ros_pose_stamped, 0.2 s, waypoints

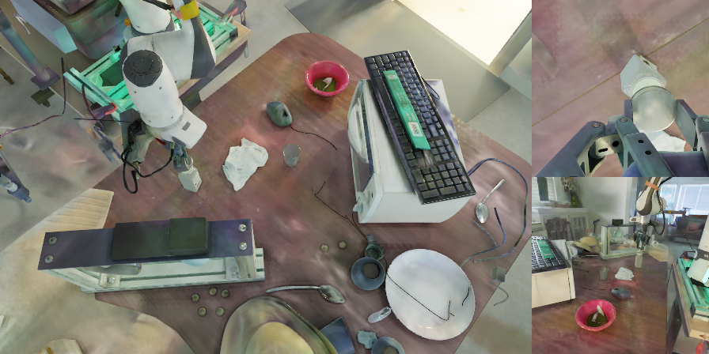R 340 -233 149, -2 1 -100, -81 58 2, 44. Camera 812 -442 965, -30 34 -89, 76 65 -1
pose: {position: {x: 0.3400, y: -0.2331, z: 0.1488}, orientation: {x: 0.457, y: -0.889, z: -0.008, w: 0.008}}
gripper: {position: 0.0435}

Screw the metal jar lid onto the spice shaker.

pose: {position: {x: 0.3491, y: -0.2129, z: 0.1518}, orientation: {x: 0.534, y: -0.845, z: 0.000, w: 0.001}}
gripper: {position: 0.0039}
